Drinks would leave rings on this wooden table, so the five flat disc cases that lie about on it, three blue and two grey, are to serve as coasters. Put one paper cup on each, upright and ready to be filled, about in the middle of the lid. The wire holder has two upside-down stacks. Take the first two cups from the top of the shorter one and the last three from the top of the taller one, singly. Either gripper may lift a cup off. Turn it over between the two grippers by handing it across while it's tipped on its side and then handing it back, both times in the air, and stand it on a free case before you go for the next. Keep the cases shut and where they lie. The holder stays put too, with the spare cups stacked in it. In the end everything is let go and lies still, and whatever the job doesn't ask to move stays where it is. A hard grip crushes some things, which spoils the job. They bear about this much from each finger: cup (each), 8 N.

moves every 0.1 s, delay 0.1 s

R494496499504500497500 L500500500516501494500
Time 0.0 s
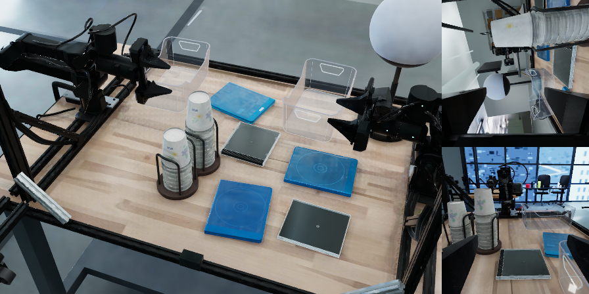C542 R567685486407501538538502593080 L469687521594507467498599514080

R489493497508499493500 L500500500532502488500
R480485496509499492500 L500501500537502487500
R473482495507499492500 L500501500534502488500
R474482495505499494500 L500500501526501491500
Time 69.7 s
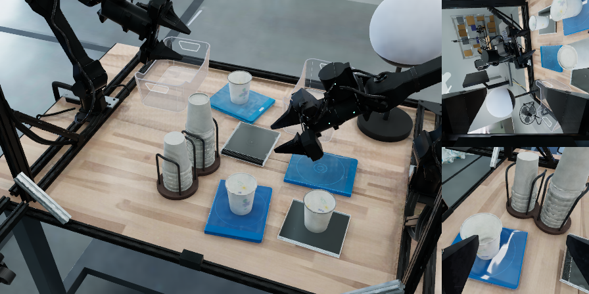C542 R530690468413550497497501600078 L481650500588534467472594520079

R476492518500506501500 L500500500474491510500
R471488521500507501500 L500500500468489513500
R481493515500505500500 L500500500479493508500
R480494515500505501495 L501501500491497503500
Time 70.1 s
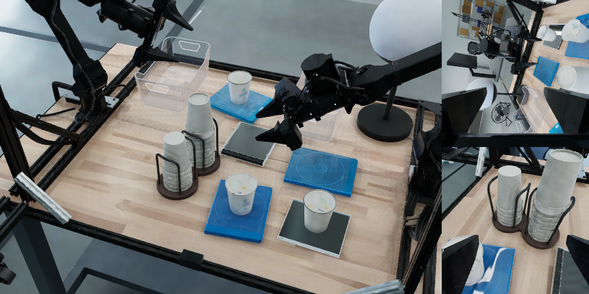C542 R521686474413549504505501600078 L481650500588534467459590483079

R476493518500506501495
R471488522500507501500
R481493515500505500500
R483495513500504500500
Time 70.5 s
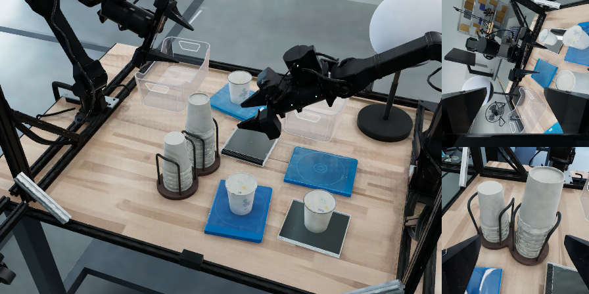C542 R512683481413548511513501599075 L481650500588534467458588478079

R482495513500504501500
R482493513499504501500
R486495511499504500500
R489496509500503500500
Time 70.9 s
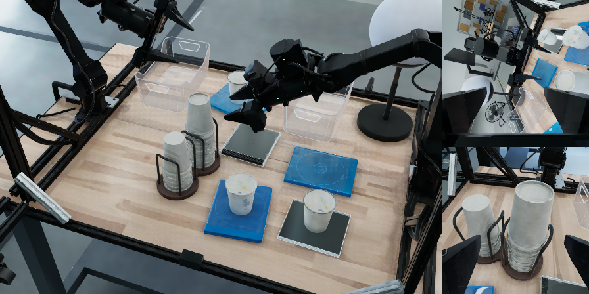C542 R505681486413548515518501598075 L481650500588534467458588478079

R491497507500503500500
R493498506
R495498504500503500500
R496498504
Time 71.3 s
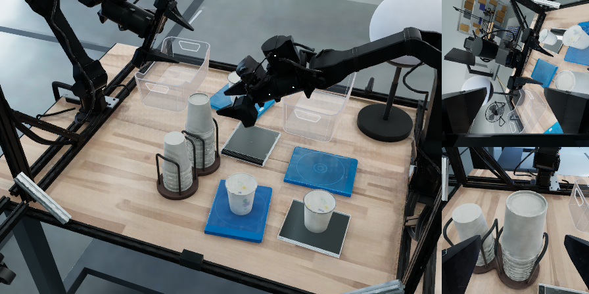C542 R501680489414548518521501598075 L481650500588534467458588478079

R496498503500502501500
R496499503
R496499503500502500500
R496499503
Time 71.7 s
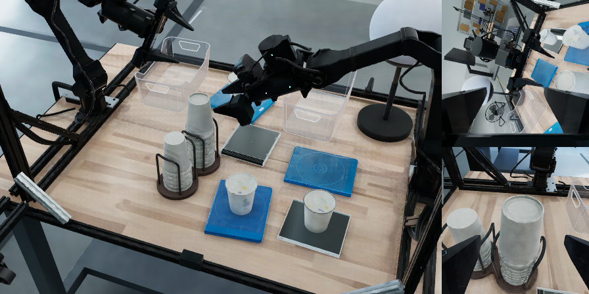C542 R500680490414547520524501597075 L481650500588534467458588478079

R498500503
hold
hold
hold
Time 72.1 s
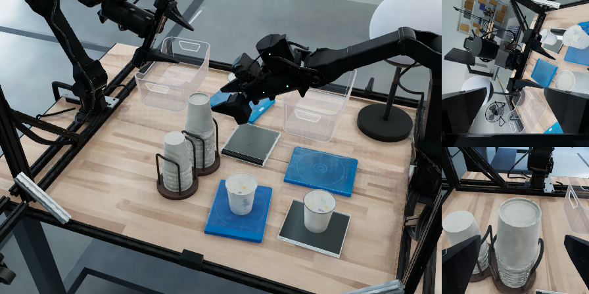C542 R499680491415547522525501597075 L481650500588534467458588478079

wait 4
R494503501
R489505503
R478509506500501501495
R471514508500501501495
R479510506500501500495
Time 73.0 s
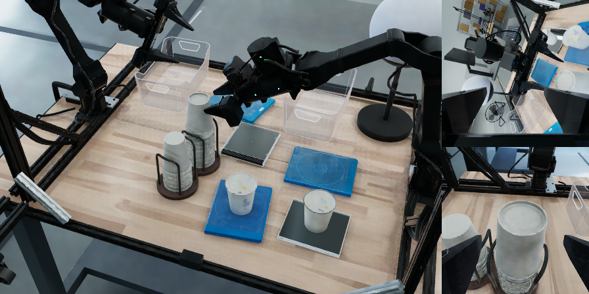C542 R493683492415547522525501597072 L481650500588534467458588478079

R487506504500500500495
R488504504500500501495
R491504503500500500495
R495501502500500500495
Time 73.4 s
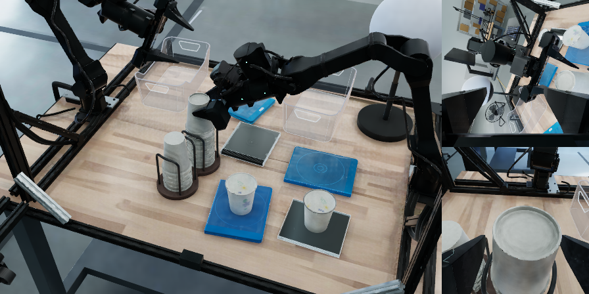C542 R487686494415547522526501597066 L481650500588534467458588478079

R498499501500500500495
R500499500500500500495
R500499500501500500495
R500499501501500501495
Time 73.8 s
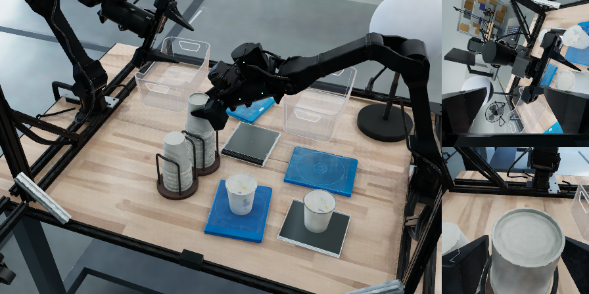C542 R486687494415548522526501597060 L481650500588534467458588478079

R500499501500500500495
R500499500500500500495
R500496500500500500495
R500495500500500500495
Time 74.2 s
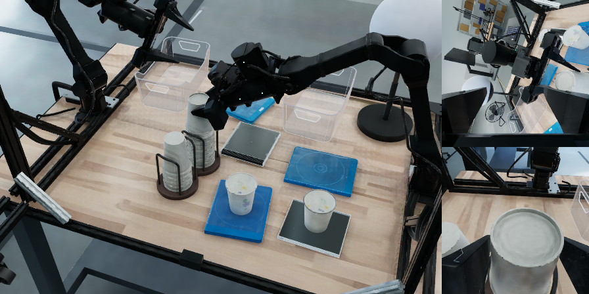C542 R486686494415548522526501597057 L481650500588534467458588478079

R500484500500500500508
R500476501
R500464500
R500459500
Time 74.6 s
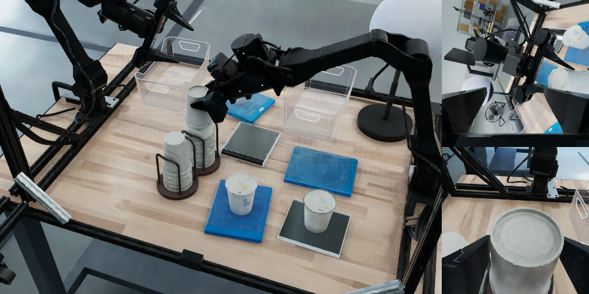C542 R486680494415548522526501597057 L481650500588534467458588478079

R504456497
R508456493
R514461487508499498500
R518465484516498496500
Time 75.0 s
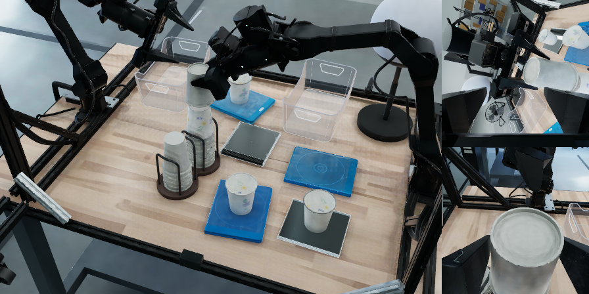C542 R488663492415548522525500597057 L481650500588534467458588478079

R515476487520496494500
R511484491519495493500
R505493497527489490500
R502498499535483488500
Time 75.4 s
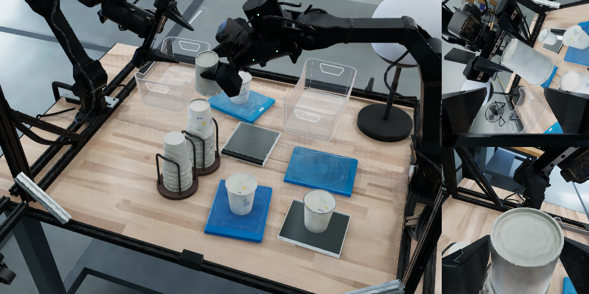C542 R493653487417548529517472595057 L481650500588534467458588478079

R500499500539479486500
R500501500539479486500
R500499500539479486500
R500500501539480486500
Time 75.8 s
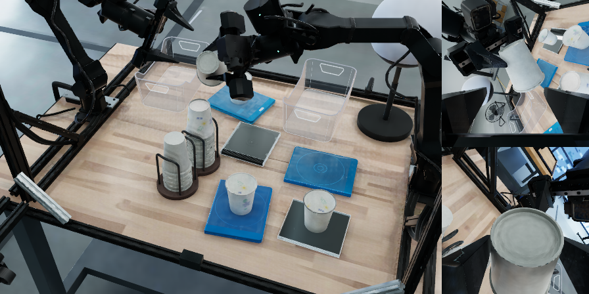C542 R493653487418548530482428568057 L481650500588534467458588478079

R500499500539480486500
R500501500539479485500
R500501500524487491500
R500499501508496497500
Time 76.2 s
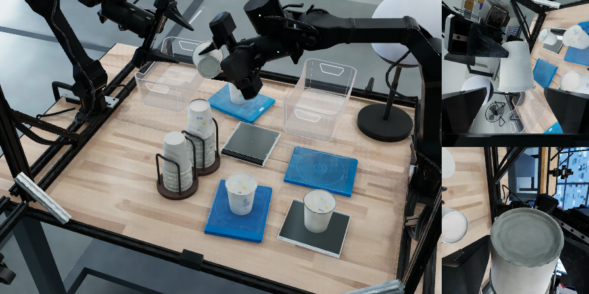C542 R493653487418549531454413516057 L481650500588534467458588478079

hold
hold
hold
hold
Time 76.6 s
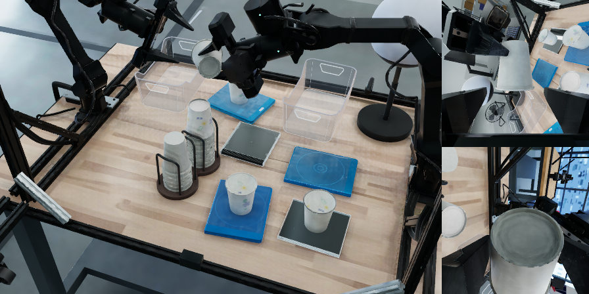C542 R493653487418549531453413513057 L481650500588534467458588478079

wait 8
L505502498
L512504495
L522509490501501500500
L530511487
L524509490
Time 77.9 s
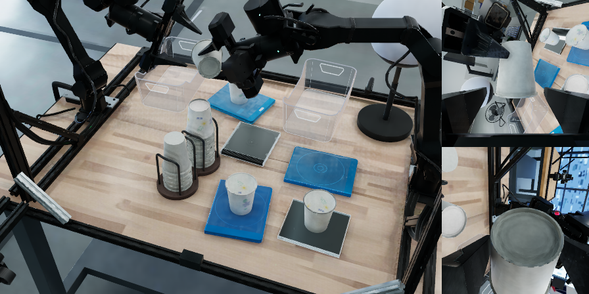C542 R493653488418549531453413513057 L487652497588533467458588479079

L516506493500501500495
L514506494500501500495
L510504496501500500495
L505502498500500500495
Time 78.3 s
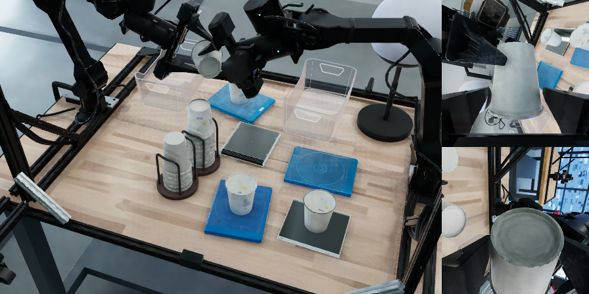C542 R493653488418549531453413513057 L494655495588534466458588479075

L501500500500500500495
L501501500500500500495
L500502499500500501495
L500501499500500500495
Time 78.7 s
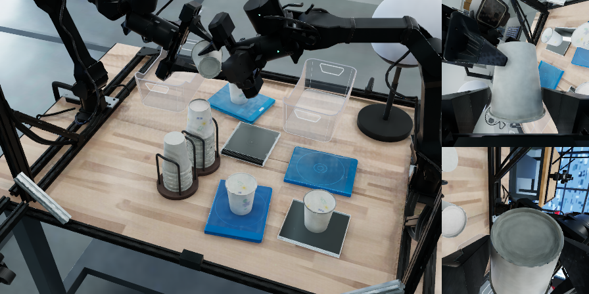C542 R493653488418549531453413513057 L495655494588533466458588479069

L500500500500500500495
L500500500500500500495
L500499500500500500495
L500501500500500500495
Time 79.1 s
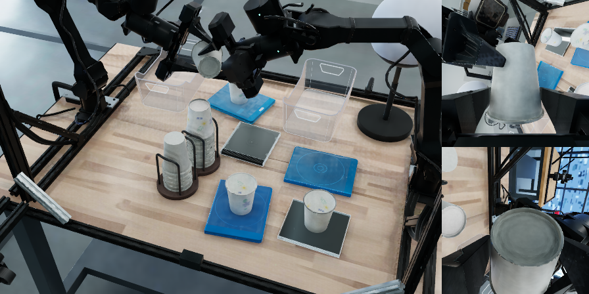C542 R493653488418549531453413513057 L495655494588534466458588479065

R501500499500500500518 L500500500500500500508
R502499499500500500518
R512494495500500500512
R521489492
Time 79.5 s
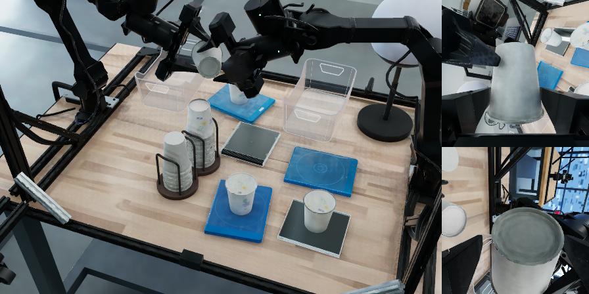C542 R494652487418549531453413513072 L495655494588534466458588479065

R530491494493503503500
R535497496486507505500
R523500498489506504500
R513513506490506504500 L500500500518507493500
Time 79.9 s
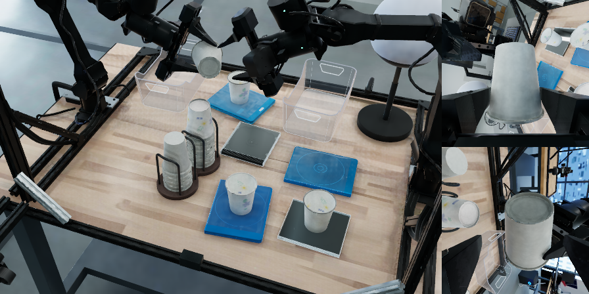C542 R505649485418549531458413525073 L495655494588534466458588479065

R510525513487508505500 L500500500537513486500
R508522512489507504500 L500500500531511488500
R505512506489506505500 L500499500531511487500
R504509505486507506500 L500500500539513485500
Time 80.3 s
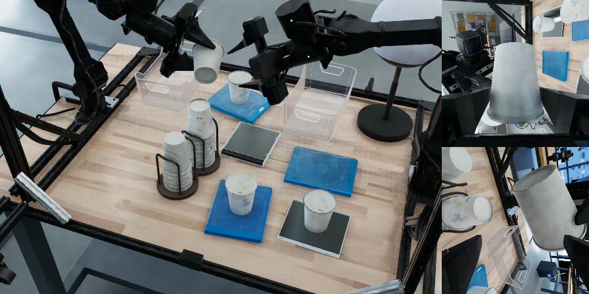C542 R509657489418548532466416541073 L495655494588534466471594519065

R503508504470516511500 L500500500549517481500
R501503502458522516500 L500499500549517481500
R500498499453525519500 L500500500549517481500
R500500500453525518500 L500500500548518481500
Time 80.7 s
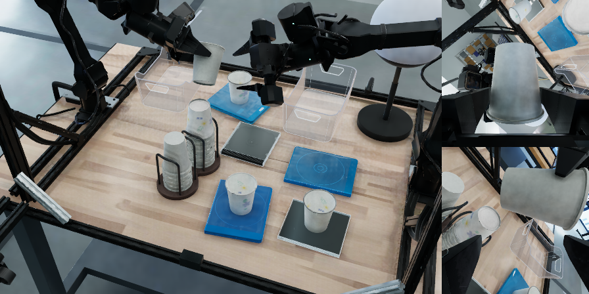C542 R510659490418548531493438579073 L495655495587534466503566575065

R500499499453525518500 L501500500548518481500
R500499500452525518500 L501501500549517480500
R492502503471515511500 L500500500529510488500
R485504505490505504500 L500501501510503496500
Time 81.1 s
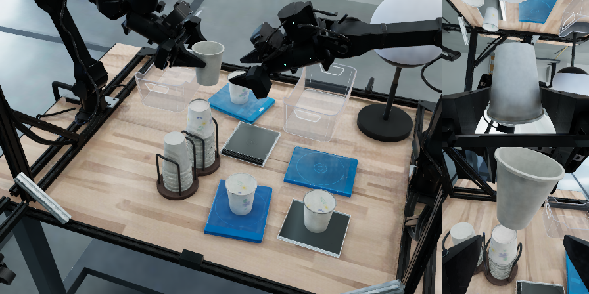C542 R510659490417547531533498594073 L496655495587534465535504593065

R475507509501499499495
R469507512500500500495
R468507512500500500495
R475506509500500500495
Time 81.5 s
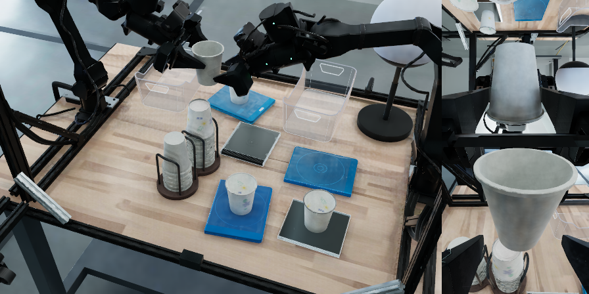C542 R500662494417547530535501594069 L496655495587535466536501593065

R479504507500500500495
R488502505500500500495
R495501503500500500495
R499501500500500500495
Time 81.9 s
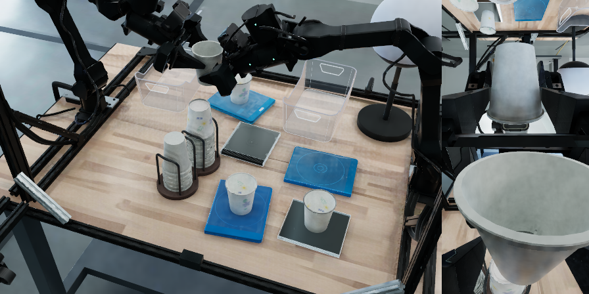C542 R493663496417547531535501594063 L496655495587535466536501593065

R499500500500500501495
R499500501500500500495
R500500500500500500495
R500499500500500500495
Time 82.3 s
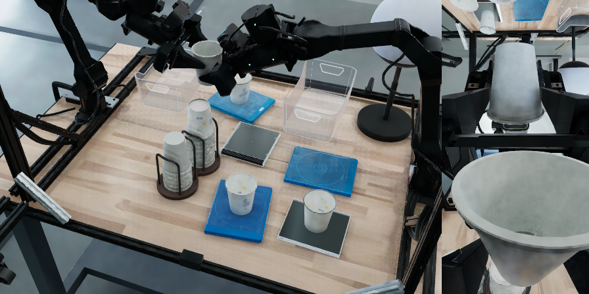C542 R492664496417547530535501594058 L496655495587534466536501593065

R500501500500500500495
R500500500500500500495
R500500500500500500508
L499499500500500500515
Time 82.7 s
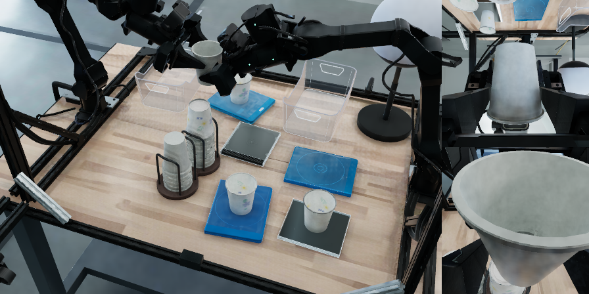C542 R492664496417547530535501594058 L496655495587534466536501593065

L498498501500500500515
R501502500 L490492504500500500510
R502503501 L484486507
R507513505 L478480509
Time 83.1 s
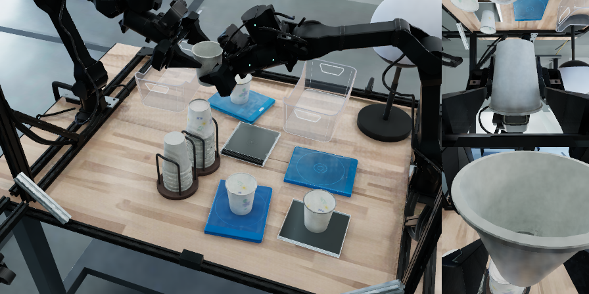C542 R493664496418548530535501594058 L493653496587534466536500593079

R513522508 L475478510
R517529510500503500500 L480483507
R518530511500507500500 L488491505
R515526510500508500500 L494496502
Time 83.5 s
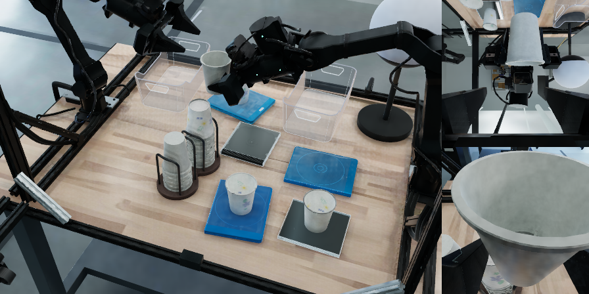C542 R498673499418548532537501593058 L485646499587534466537500593079

R516526511500510501500 L497497501
R517528511500511501500 L499499500
R516526511500511500500
R516526511499512500500
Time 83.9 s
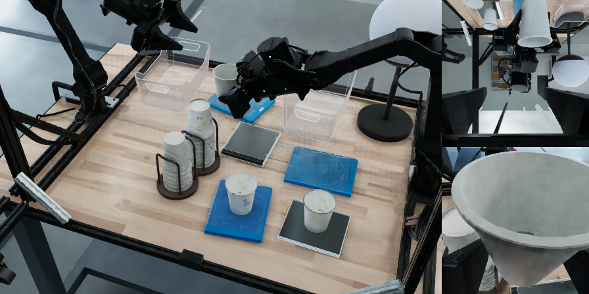C542 R505684503424547544550501587058 L484645499588534466536500593079

R517527511499513501500
R516527510500512500500
R515528510500511500500
R515529510500512501500
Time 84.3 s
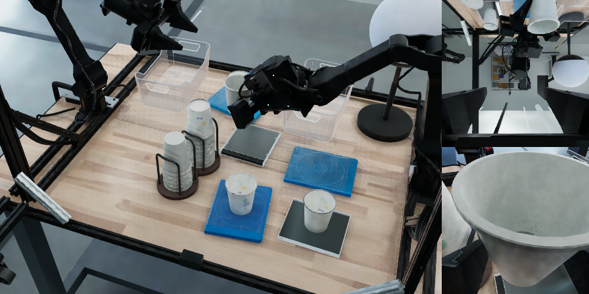C542 R511695507432547555563501578058 L484645499588534466536500593079

R515529510499512500500
R513529509499512500500
R512532508500512500500
R510530507500511500500
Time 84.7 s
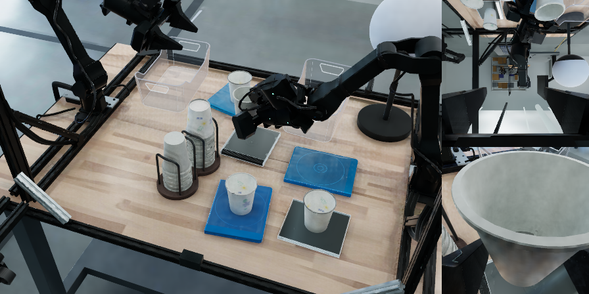C542 R517707511442548566575501566058 L484645499588534466536500593079

R507526504500509501500
R504521503500507501500
R503519502500505500500
R502515501500504500500
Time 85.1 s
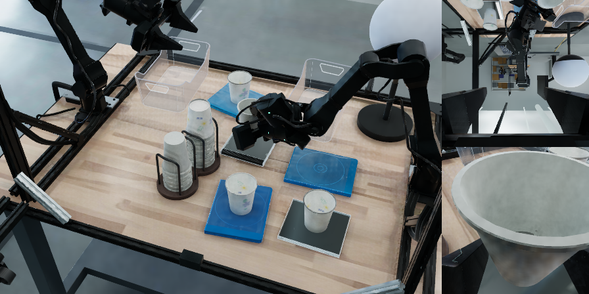C542 R520717512449547572582501557058 L484645499588534466536500593079

R502511501500503501500
R501508502
R501507501
R501506500
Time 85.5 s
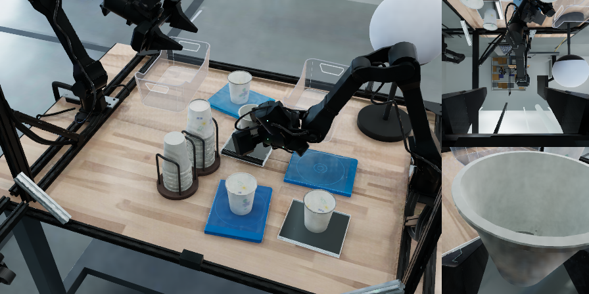C542 R521721513452547574584501554058 L484645499588534466536500593079

R500505500
R500505500
R500505501
R500505500
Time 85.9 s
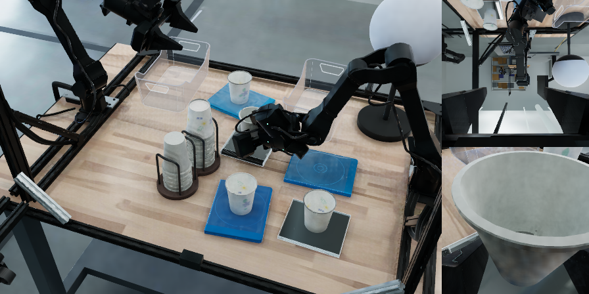C542 R521723513452547574584501554058 L484645499588534466536500593079

R500504501
hold
hold
hold
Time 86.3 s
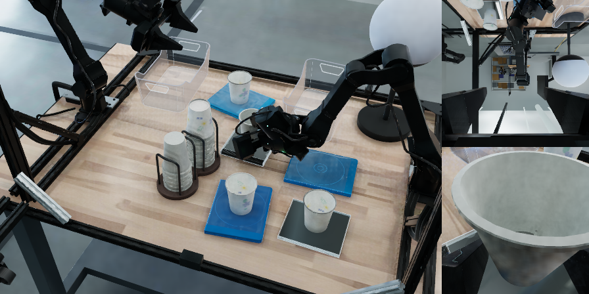C542 R521725513452547574584501554058 L484645499588534466536500593079

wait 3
R500503499
R500507500
R500504499500501499522 L499501501493497503500
R501500499500501499522 L498503501486495506500
R504490494500500500515 L498504501481494507500
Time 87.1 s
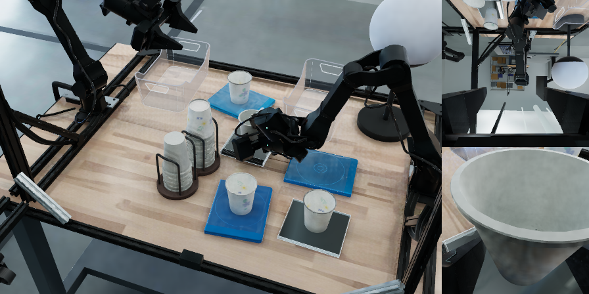C542 R521726513452547574584501554071 L484645499588534466534506594079

R507482490 L498506501482493507500
R510475485 L497506502482493507500
R511471483 L497506502483493507500
R508480489 L498504501489496504500
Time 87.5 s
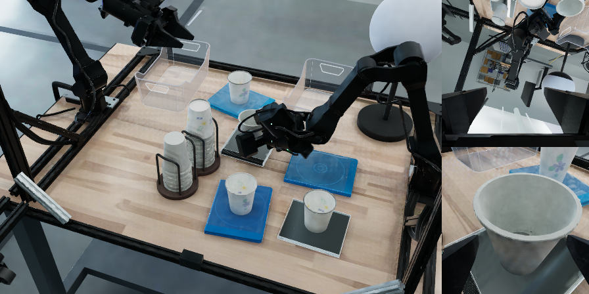C542 R523718508452547574584501554079 L483647500588534466523533592079

R507480489 L498503501489496504500
R508474486 L498504502486495505500
R506479488 L498504501488496505500
R501479489500493500500 L499503501489496505500
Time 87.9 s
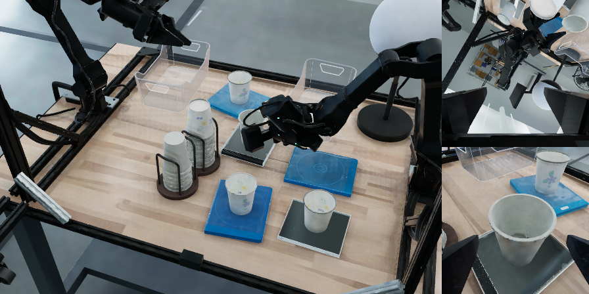C542 R526709503452547574584501554079 L482649500588534466514550586079

R498473486500487500500 L499502501486495505500
R497479488500490499500 L499502500489495504500
R490482489500489499500 L499502500476491509500
R483477488501485500500 L500500500461486515500
